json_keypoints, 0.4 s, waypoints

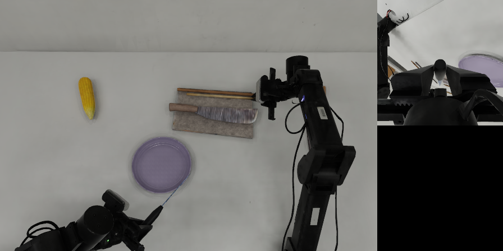R 519 -229 89, 30 55 -78, -95 8 -30, 7. L 89 107 153, 26 -66 -70, 52 71 -48, 20. Camera -3 -10 892, 46 1 -89, 1 -100 -1
{"right": {"points": [484.1, -294.5, 182.6, 532.6, -229.8, 92.9, 506.4, -227.6, 84.6]}, "left": {"points": [57.9, 186.6, 237.1, 99.2, 121.2, 143.2, 78.5, 92.8, 162.4]}}

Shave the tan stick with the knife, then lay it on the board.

{"right": {"points": [512.2, -312.7, 150.5, 556.5, -247.2, 59.8, 537.5, -245.8, 53.7]}, "left": {"points": [58.0, 186.9, 236.8, 94.1, 114.2, 147.8, 83.8, 100.1, 157.4]}}
